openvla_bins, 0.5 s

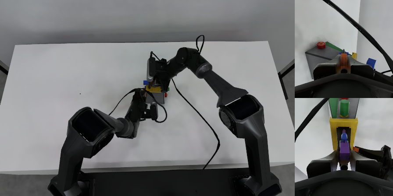R 29 -67 894, -49 34 81, 0 92 -39, 21. L -20 -16 924, 23 -60 76, -1 -79 -62, 11. Camera 954, -2 -38 -93

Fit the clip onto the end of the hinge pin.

128 128 128 128 128 128 0 129 123 134 128 128 128 0
